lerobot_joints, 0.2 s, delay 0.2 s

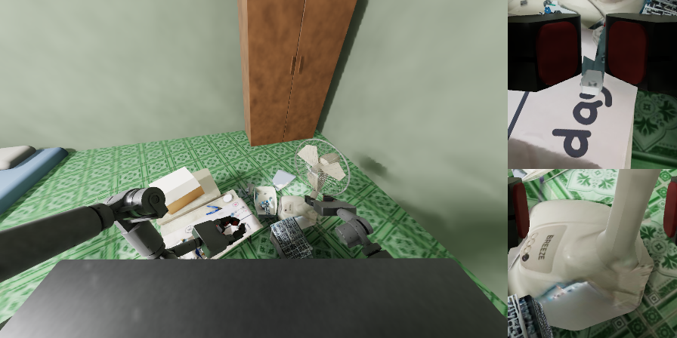R joints 102 -91 74 76 -16 -43 -155, 693 -421 154, 73 -2 -68, -1 -100 2, 106. L joints -144 -100 77 73 29 -61 26, 533 93 111, 55 -61 -57, -74 -67 0, 3. Torso joints 309. Base. Camera 134 -1 995, 71 1 -70, 0 -100 -1
{"right_j1.pos": 101.6, "right_j2.pos": -90.8, "right_j3.pos": 73.6, "right_j4.pos": 75.9, "right_j5.pos": -16.3, "right_j6.pos": -43.1, "right_j7.pos": -155.5, "right_grip.pos": 100, "left_j1.pos": -144.3, "left_j2.pos": -99.9, "left_j3.pos": 76.9, "left_j4.pos": 72.6, "left_j5.pos": 28.8, "left_j6.pos": -60.9, "left_j7.pos": 26.1, "left_grip.pos": 2, "t1.pos": 309.2, "forward.pos": 0.0, "left.pos": 0.0, "turn_left.pos": 0.0}

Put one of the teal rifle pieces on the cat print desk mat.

{"right_j1.pos": 101.6, "right_j2.pos": -90.8, "right_j3.pos": 73.6, "right_j4.pos": 75.9, "right_j5.pos": -16.3, "right_j6.pos": -43.1, "right_j7.pos": -155.5, "right_grip.pos": 100, "left_j1.pos": -141.7, "left_j2.pos": -99.0, "left_j3.pos": 72.8, "left_j4.pos": 66.9, "left_j5.pos": 30.5, "left_j6.pos": -56.1, "left_j7.pos": 28.4, "left_grip.pos": 0, "t1.pos": 309.2, "forward.pos": 0.0, "left.pos": 0.0, "turn_left.pos": 0.0}
